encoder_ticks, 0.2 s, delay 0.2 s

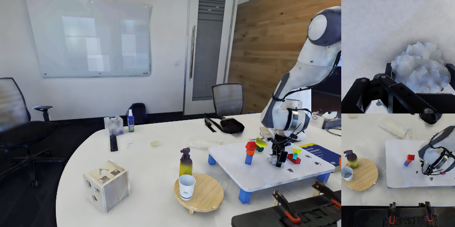R joints -10 36 -8 -133 23 167 82, 454 -177 109, -1 3 -100, 85 -52 -2, 77. Camera -146 612 662, 90 -28 -34, -29 -96 3
1934,2463,1957,539,2308,3946,2976,77

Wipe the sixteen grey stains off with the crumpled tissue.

1899,2446,1951,483,2304,3971,2936,37
